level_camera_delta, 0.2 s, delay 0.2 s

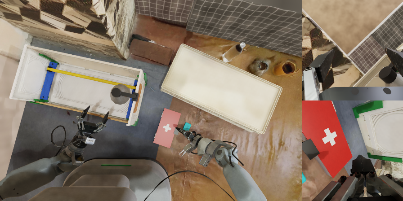R 132 976 -75, -68 61 42, -47 -79 40, 0. L -235 722 24, 55 -27 79, 70 67 -26, 88. Camera 1137, -2 100 9, 100 2 0

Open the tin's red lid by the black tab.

R529543478507488501500 L500500500500500500500
